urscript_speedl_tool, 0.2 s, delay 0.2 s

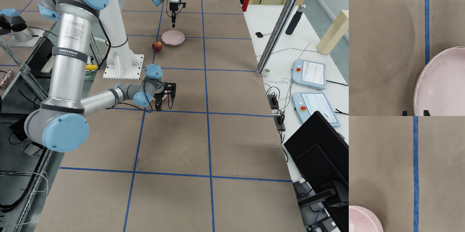R -86 917 715, 3 99 16, -5 16 -99, 87. L -10 936 1579, -2 93 -38, -6 -38 -92, 25. Camera 1004, 0 83 56, 100 0 0

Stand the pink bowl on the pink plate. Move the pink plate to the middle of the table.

speedl(in_tool([0.003, 0.004, -0.002, 0.00, 0.01, 0.01]), a=5) # right
rq_move(0) # right
speedl(in_tool([0.000, 0.000, 0.000, 0.00, 0.00, 0.00]), a=5) # left
rq_move(183) # left
